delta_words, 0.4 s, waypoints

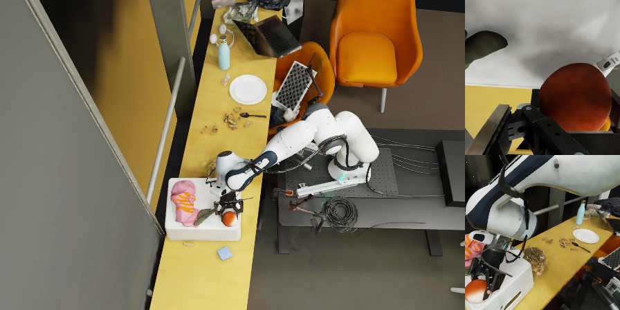R -24 1894 620, 6 79 -61, 99 1 10, 66. Camera 2082, -1 89 45, 100 1 0

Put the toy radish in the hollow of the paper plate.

R right 5 up 62 away 15 tipright 1 close 40
